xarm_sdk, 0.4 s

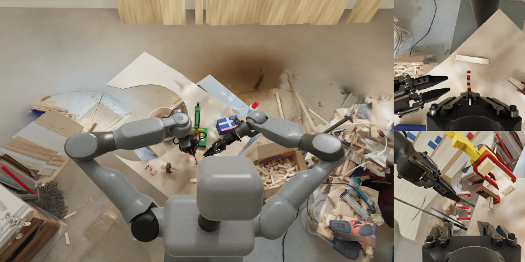R 340 -2 178, -45 81 -38, 65 0 -76, 46. L 339 56 199, -5 -19 -98, -21 96 -18, 6. Camera -119 35 1295, 47 0 -88, 0 -100 -1
right.set_servo_cartesian([339.9, -2.2, 178.1, -116.8, -31.7, 44.1])
right.set_gripper_position(438)
left.set_servo_cartesian([338.6, 55.9, 199.4, -169.7, -5.3, -168.4])
left.set_gripper_position(59)

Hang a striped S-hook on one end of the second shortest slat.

right.set_servo_cartesian([318.2, 29.5, 162.8, -116.6, -31.5, 44.4])
right.set_gripper_position(442)
left.set_servo_cartesian([338.7, 55.9, 199.3, -169.7, -5.3, -168.4])
left.set_gripper_position(0)
